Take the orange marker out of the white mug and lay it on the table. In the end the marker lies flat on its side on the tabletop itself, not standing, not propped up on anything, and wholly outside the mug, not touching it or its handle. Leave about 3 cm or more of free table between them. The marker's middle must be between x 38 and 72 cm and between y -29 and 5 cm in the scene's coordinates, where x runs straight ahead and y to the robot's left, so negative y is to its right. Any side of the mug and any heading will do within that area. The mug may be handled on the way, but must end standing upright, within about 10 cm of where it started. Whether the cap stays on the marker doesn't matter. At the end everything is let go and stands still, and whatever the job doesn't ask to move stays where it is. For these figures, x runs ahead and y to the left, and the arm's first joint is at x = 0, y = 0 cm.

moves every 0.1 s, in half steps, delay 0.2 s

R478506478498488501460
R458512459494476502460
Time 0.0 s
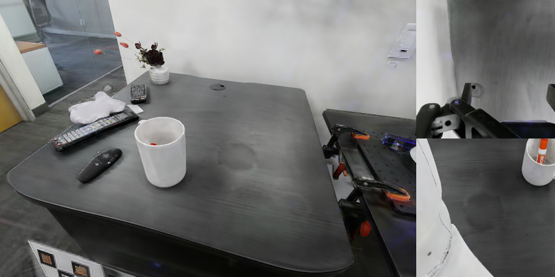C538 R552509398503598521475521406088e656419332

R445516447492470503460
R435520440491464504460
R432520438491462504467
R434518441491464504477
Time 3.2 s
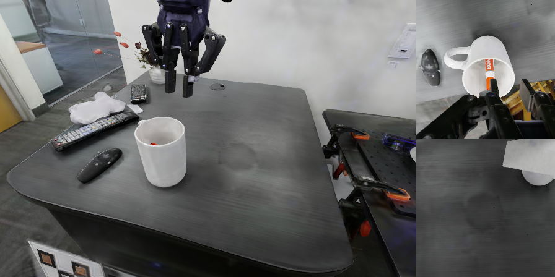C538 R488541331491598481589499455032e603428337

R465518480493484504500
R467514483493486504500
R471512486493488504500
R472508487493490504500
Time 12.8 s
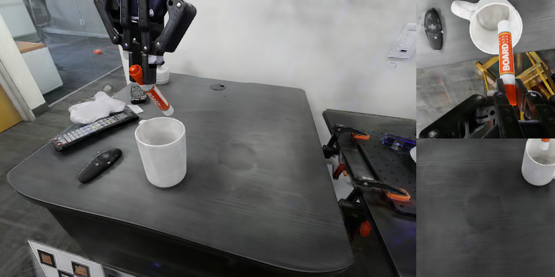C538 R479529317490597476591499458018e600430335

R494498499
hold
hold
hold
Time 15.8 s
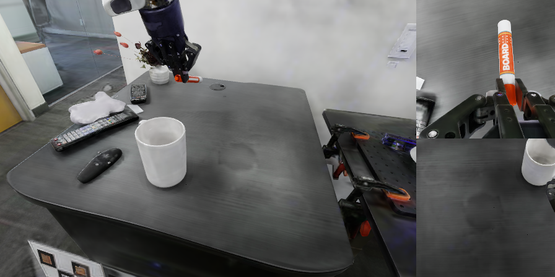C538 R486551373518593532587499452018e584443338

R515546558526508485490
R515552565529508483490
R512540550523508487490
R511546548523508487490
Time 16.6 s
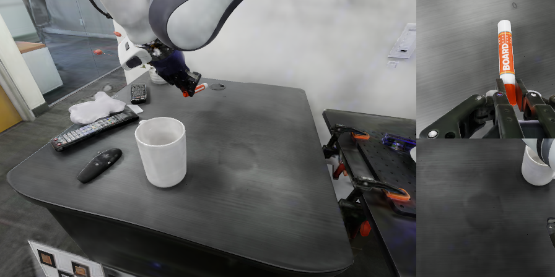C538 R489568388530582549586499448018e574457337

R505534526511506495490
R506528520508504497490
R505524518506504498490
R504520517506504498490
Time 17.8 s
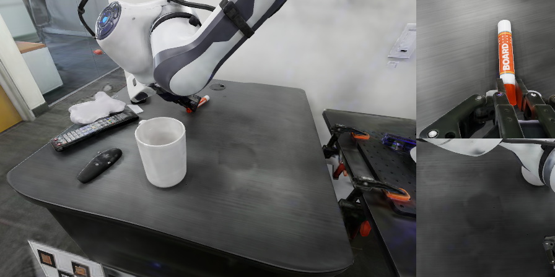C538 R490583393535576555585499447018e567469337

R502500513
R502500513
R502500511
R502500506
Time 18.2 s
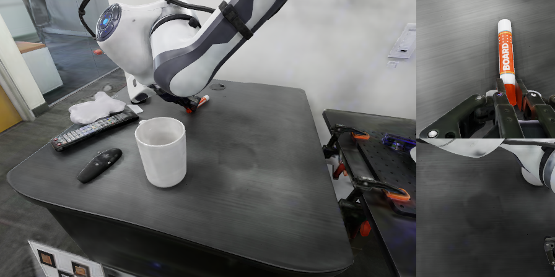C538 R490584394535576555585499447018e567470337

hold
hold
R499498498500500500540
R499498498500500500540
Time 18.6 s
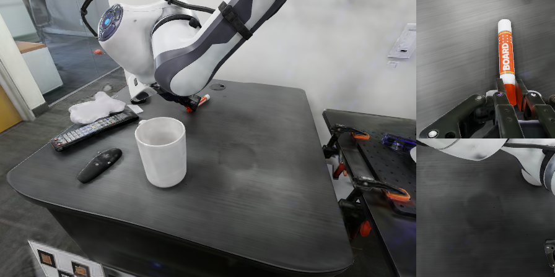C538 R490584395535576555584500446018e567470338

R496464491500500500540
R492430484500500500540
R492396477499500498540
R494372470498500497540
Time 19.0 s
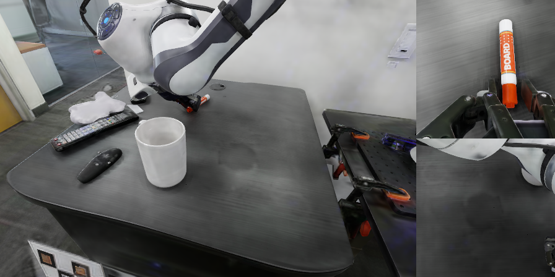C538 R489583395535576555584501446040e567469337

R498362465497500495533
R503362464496498493524
R509404470496498493515
R514444478494498492505
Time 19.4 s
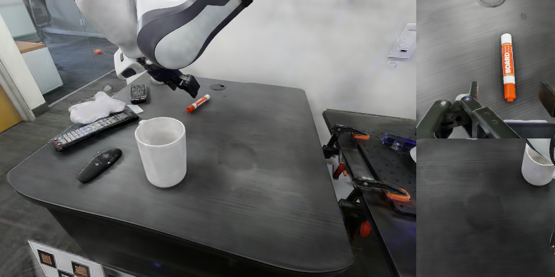C538 R485567392533576556584504445078e569464336

R519478485494498492500
R520494491494498492500
R519496492494498492500
R519496492494498492500
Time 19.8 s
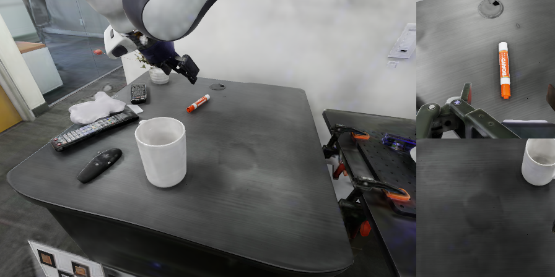C538 R484558390533576556583504445088e572460335

R516498492496498493500
R512498492
R507498493
R507496496
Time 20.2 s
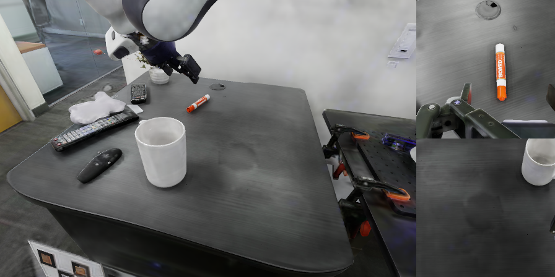C538 R486558390535575556584501446088e572460335

R505496497
R503496498
R503498498
hold
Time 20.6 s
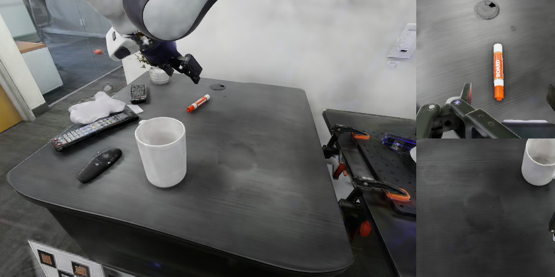C538 R487557390535575555584500446088e572460335

hold
hold
hold
hold
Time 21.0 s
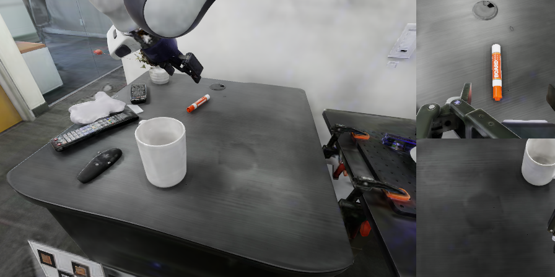C538 R487557389536576555584500446088e572459335

R496502501
R496502501
R496502501
R496502501
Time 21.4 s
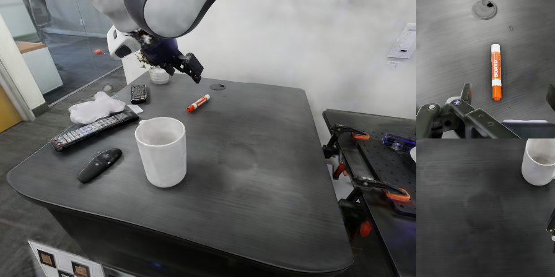C538 R487557389536576555584499446088e572459335

R496502501
R496502501
R496502501
R496502501
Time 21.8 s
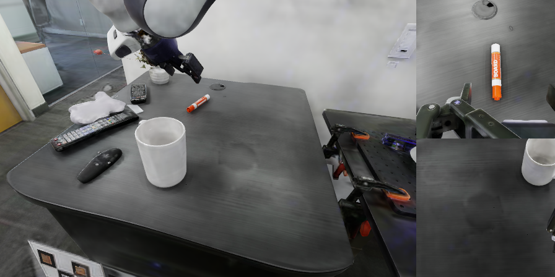C538 R487557389536576555584499446088e572459335

R496502501
R496502501
R496502501
hold
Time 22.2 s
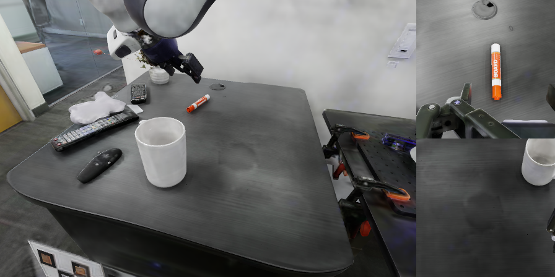C538 R487557389536576555584499446088e572459335

done
